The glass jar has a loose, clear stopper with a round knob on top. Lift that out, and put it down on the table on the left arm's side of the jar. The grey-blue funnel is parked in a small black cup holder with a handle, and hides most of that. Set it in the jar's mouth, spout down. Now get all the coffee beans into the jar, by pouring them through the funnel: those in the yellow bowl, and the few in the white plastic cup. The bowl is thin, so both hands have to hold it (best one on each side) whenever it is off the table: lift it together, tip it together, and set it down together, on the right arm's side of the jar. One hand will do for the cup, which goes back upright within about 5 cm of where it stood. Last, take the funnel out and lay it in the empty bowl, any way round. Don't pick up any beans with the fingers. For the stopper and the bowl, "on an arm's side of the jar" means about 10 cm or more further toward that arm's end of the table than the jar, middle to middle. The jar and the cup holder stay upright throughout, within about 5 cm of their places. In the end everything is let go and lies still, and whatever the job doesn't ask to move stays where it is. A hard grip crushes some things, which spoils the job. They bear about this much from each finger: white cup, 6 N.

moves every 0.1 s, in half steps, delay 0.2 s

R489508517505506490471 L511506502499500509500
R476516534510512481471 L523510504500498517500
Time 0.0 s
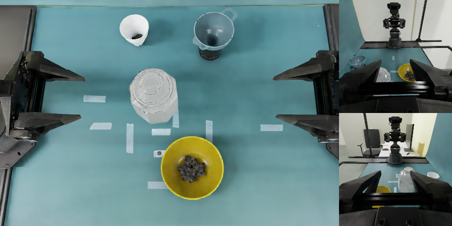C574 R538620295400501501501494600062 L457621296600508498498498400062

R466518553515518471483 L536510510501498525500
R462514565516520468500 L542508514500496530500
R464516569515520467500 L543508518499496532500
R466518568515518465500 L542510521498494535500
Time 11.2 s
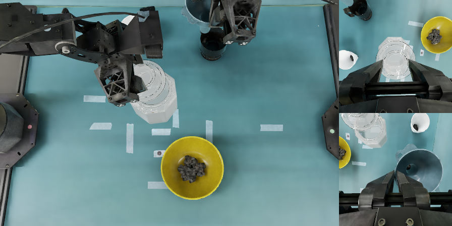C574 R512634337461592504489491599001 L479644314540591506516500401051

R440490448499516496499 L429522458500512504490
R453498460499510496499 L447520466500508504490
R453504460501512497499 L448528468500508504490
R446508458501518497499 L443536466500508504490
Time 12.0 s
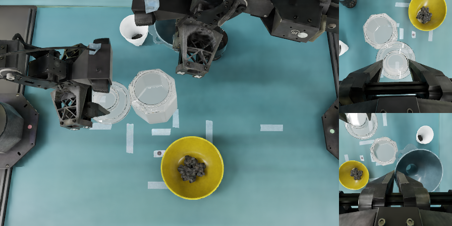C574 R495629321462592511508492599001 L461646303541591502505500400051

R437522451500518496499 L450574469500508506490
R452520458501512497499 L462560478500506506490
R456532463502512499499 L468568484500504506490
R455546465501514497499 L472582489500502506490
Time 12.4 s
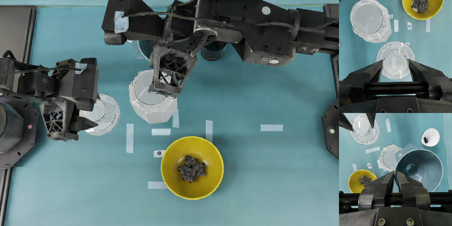C574 R487630314464592514518492598001 L454653298541591500499500400051

R449558461501516497499 L472596489498502507490
R463544469501508497499 L478574491498500507490
R479554482 L483578494499500509490
R488566496502502499499 L486584497500500511490
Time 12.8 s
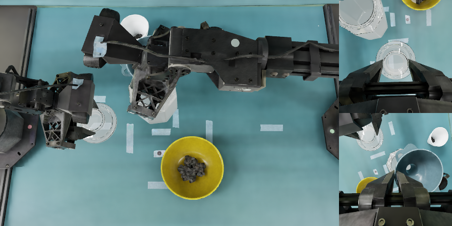C574 R479636307466593517527493596001 L451663296543590499497500400051

R494578500 L486588497500500511490
R498576501 L484580497499500509490
R500556500 L485562499499500509490
R502548499 L485554499501500508490
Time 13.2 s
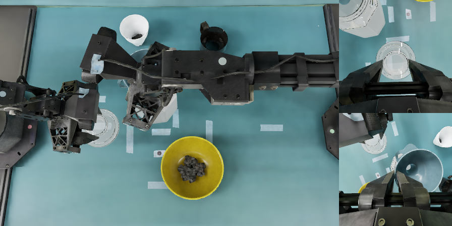C574 R477644305464592517528493596001 L450672295543590498497500400051

R504548499 L485550499502498510490
R504548499 L485550499500500511490
R506544498 L483546500500500511490
R504540500 L483542500499500509490
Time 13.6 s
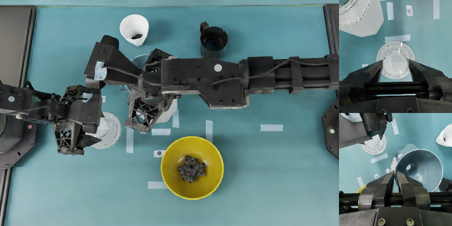C574 R476650305464592517528493596001 L450678295543590498497500400051

R506538500 L481542501499498509490
R506538500 L482542503500498511490
R506538500 L482542503502498510490
R506532500 L481536501502498510490
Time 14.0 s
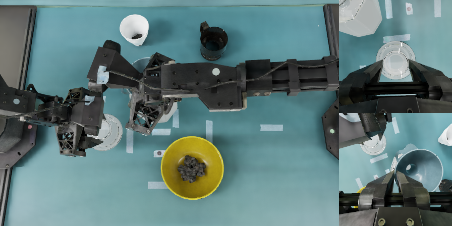C574 R476653305464592517528493596001 L450681295543590498496499400051

R504526500 L481532501500500511490
R506522500 L480528499500500511490
R506522500 L481526501499500509490
R504520500 L482526503499498509490
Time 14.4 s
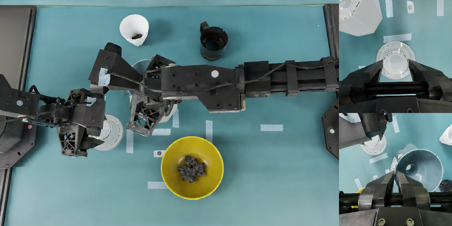C574 R476655305465592517528493596001 L451682295543590498496500400051

R506520500 L480526503500498511490
R504514499 L485518501501500508490
R501508497 L490512502
R502504499 L494506500
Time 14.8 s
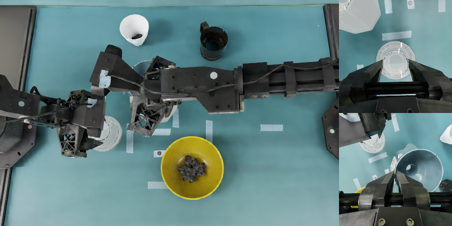C574 R477657305466592518528492596001 L449684295540591498496500400051

L496504500
hold
hold
hold
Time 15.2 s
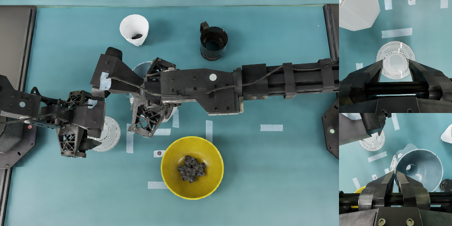C574 R477658305466593518528492596001 L448685295539592498496500400051

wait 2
R500500500500502500533 L500498500500500500514
R501500502500502500533 L501500502500500500512
R500500500500500500523 L503500501499500498510
R500500500500500500505
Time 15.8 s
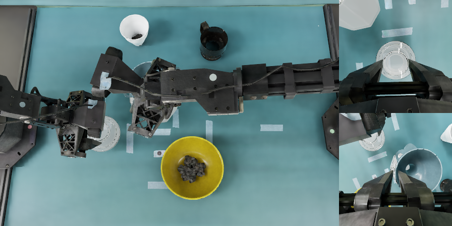C574 R477658305466592518528492596019 L448685295539592498496500400055

hold
hold
hold
R508476493 L490476502
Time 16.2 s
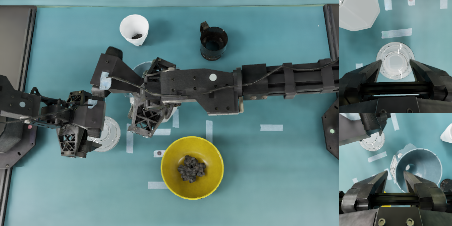C574 R477658305466592518528492596033 L448685295539592498496499400061

R515454490 L482454503
R528440471506488500500 L489436498506512498500
R536426454512476504500 L502430493511526496500
R527440462510478505500 L510448492509522495500
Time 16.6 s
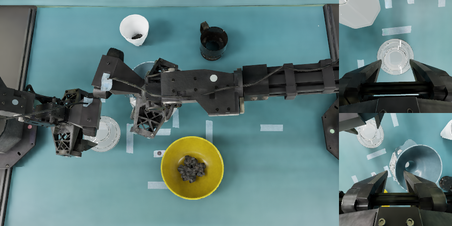C574 R479657305469593518528490596033 L446682295538592498495500400061

R530466461511476502500 L520458490509526495500
R535482463515472499500 L527464488512534493500
R540486459516466498500 L534464483514540493500
R539490449517462500500 L540466481514540493500
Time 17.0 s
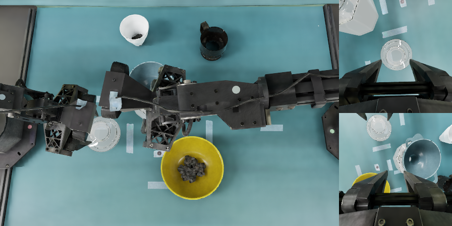C574 R484650297467592520515484598033 L447674295539592498480506402061

R540494453517460500500 L539470479516542492500
R540496458519462499500 L540474481516542492500
R540500459519462499500 L542476480516540492500
R541504461517462500500 L544478480514540493500
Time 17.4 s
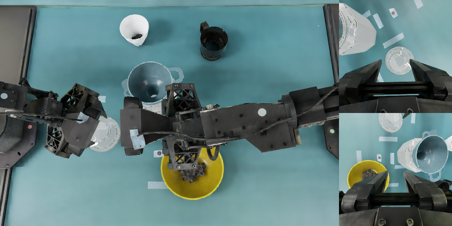C574 R491651289464591521492474596033 L452670293541591497456517412061

R541506461516462498500 L544480480516540492500
R541508466516462498500 L545480479516540492500
R541510468516462498500 L547480476515540490500
R541510468517462500500 L547482476515540490500
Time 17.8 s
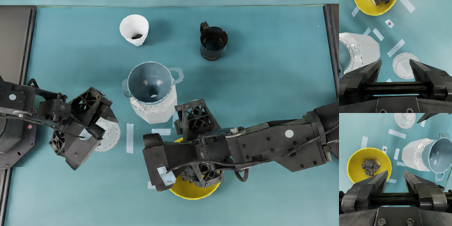C574 R498653282461589522470465589033 L458668291543590495436527428061

R544514469517462500500 L545484477515540490500
R544516469516462498500 L547484476515538490500
R543518471516462498500 L547484476515538490500
R543520473516462498500 L545486473515540490500
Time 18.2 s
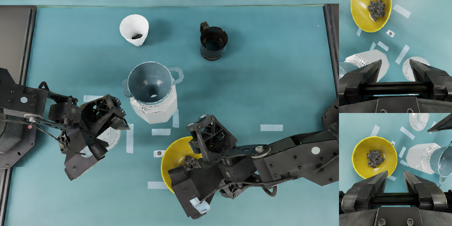C574 R505655276457588522450457575033 L465667288545589494421536450061

R546524474516462498500 L545488473515540490500
R546526474516462498500 L545490473515538490500
R547528476516462498500 L545490473517538487500
R545532479516462498500 L546492474517538487500
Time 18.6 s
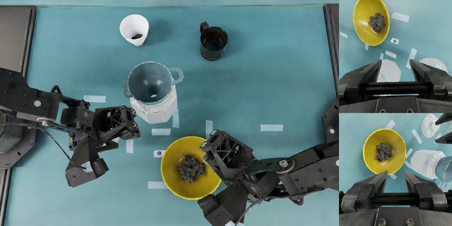C574 R513659270454586520434451557033 L472666285546588492413543475061

R548538480516462498500 L545498473517538487500
R545538483515464499500 L542502474515534490500
R532528488510474498500 L532498477510524492500
R523528492506482500500 L523502481506516493500
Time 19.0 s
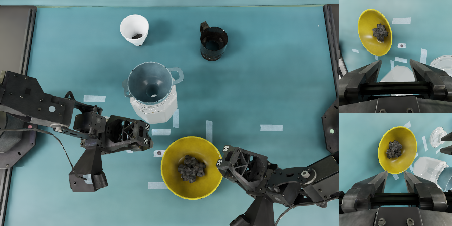C574 R520664267450585518424448539033 L478667282548587490413549499061

R518530496506486498500 L520506484504512492500
R516530496504488499500 L519510487502510495500
R514526497504492499500 L514510486500508496500
R512524498503494497500 L510506488500506496500
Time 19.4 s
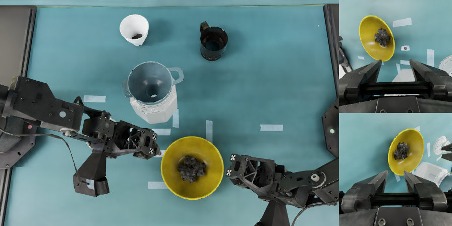C574 R525669264448584515419446524033 L482670280550586489415551514061

R510524498503494497500 L510502488500506496500
R510526498 L508504488501506497500
R512526498503496497500 L506506487501506497500
R511526500503496497500 L507504489
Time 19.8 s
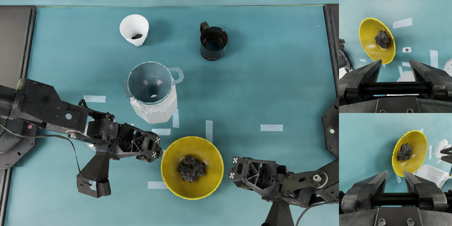C574 R527672264447584513419446520033 L483672279551585489417552519061

R509520501 L505500490
R506518500 L501498491
R504514500 L501496491
R504514500 L501496491
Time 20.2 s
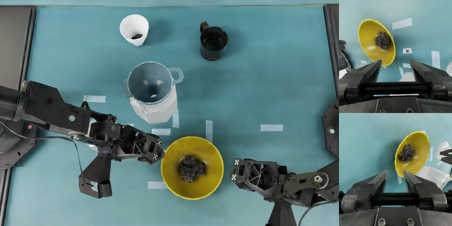C574 R528674263447584513418445518033 L484673279551585488417552521061

R504514500 L501496491
R505514502 L500498494
R503510503 L500496496
R503506501 L501496497
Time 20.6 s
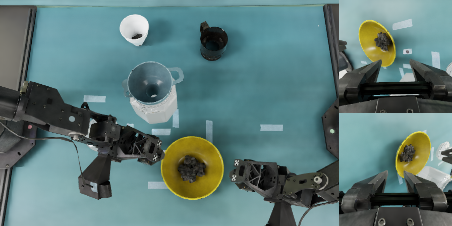C574 R528674263447584513418446518033 L484673278551585488418553521061

R501504502
hold
L503496501
hold
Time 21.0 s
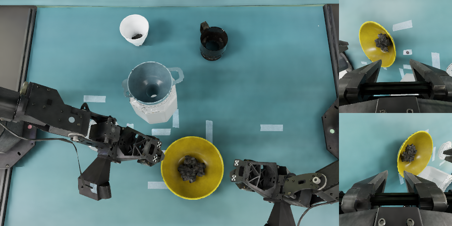C574 R528675264448584513417446518033 L484673278551585488418553521061

R484520508 L516520498500502500473
R471538513 L529536498500502500473
R466542517 L533544498500500500483
R476526515 L525528499
R478518510 L522522501
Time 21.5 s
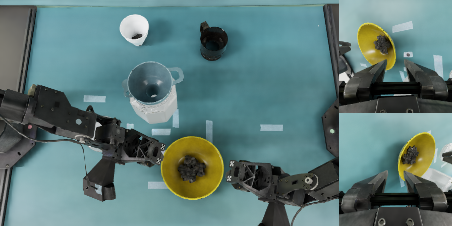C574 R526680264449585513417447517033 L486677277551585487418552522036

R477518506 L521522499
R477518506 L521522499
R477512506 L518520497
R476506505 L515516501
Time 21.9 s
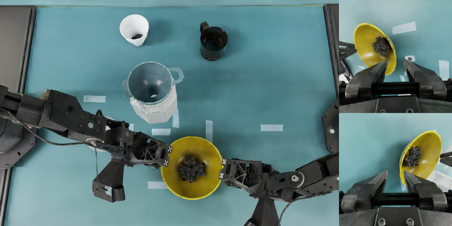C574 R524685266449585513416448517033 L489682276551585487417552522034

R478504504 L513516500
R478504504 L515514499
R478504504 L515512499
R480502503 L512510498
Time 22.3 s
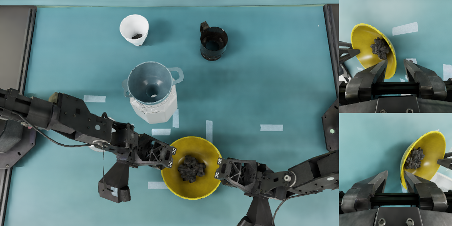C574 R522688266450585513416448517033 L491685276551585487417552521034

R482496503 L508508499
R485492501 L506502500
R488490502 L504500499
R488490502 L504498499
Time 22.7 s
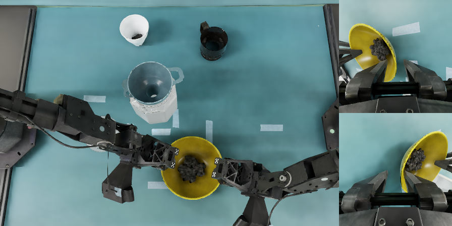C574 R521690267449585513416448517033 L492687276551585487417552521034

R486490503 L504498499
R490492502 L504498499
R494494500
R498496501
